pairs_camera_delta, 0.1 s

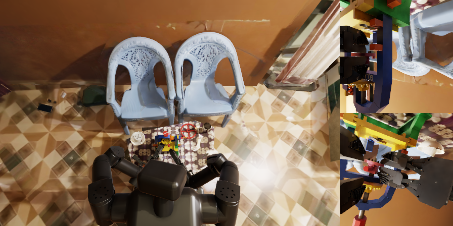R 11 260 1252, -50 -78 38, -23 -30 -93, 34. L -50 226 1288, 53 -76 38, 0 -44 -90, 7. Camera 1405, -1 -43 -90

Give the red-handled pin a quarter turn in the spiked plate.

R: position x=-10 y=-15 z=+9 rotation rx=+0.2 ry=-0.1 rz=-0.1 grip=+1 | L: position x=+0 y=+0 z=+0 grip=-7
